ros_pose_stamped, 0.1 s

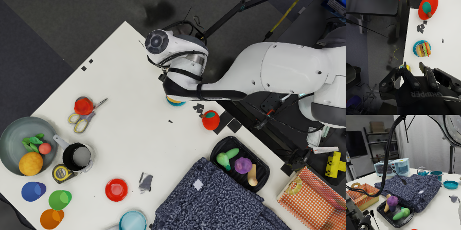R 303 -514 158, -16 8 -98, 98 11 -15, 48. Camera 551 -309 1215, -10 -9 -99, -67 74 0
pose: {position: {x: 0.3033, y: -0.5142, z: 0.1578}, orientation: {x: -0.667, y: -0.740, z: 0.025, w: 0.084}}
gripper: {position: 0.0483}

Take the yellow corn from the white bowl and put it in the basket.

pose: {position: {x: 0.2893, y: -0.5873, z: 0.1416}, orientation: {x: -0.767, y: -0.632, z: 0.032, w: 0.106}}
gripper: {position: 0.0486}
